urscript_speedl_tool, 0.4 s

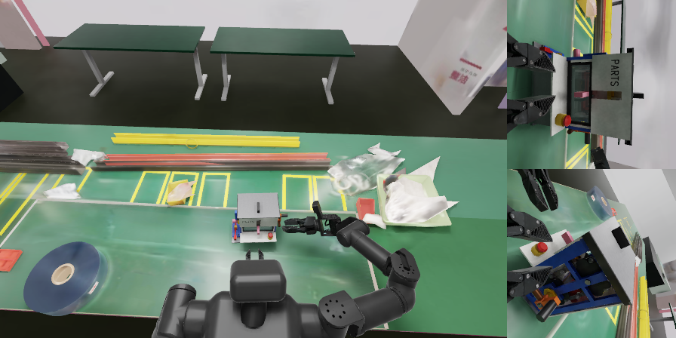R 172 1111 560, -88 43 20, 37 37 85, 40. L 13 1165 440, -3 24 97, 100 -2 4, 40. Camera 1324, 1 77 64, 100 -1 0

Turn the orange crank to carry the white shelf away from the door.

speedl(in_tool([0.013, 0.080, -0.010, -0.01, -0.46, -0.56]), a=5) # right
rq_move(159) # right
speedl(in_tool([0.000, 0.000, 0.000, 0.00, 0.00, 0.00]), a=5) # left
rq_move(160) # left
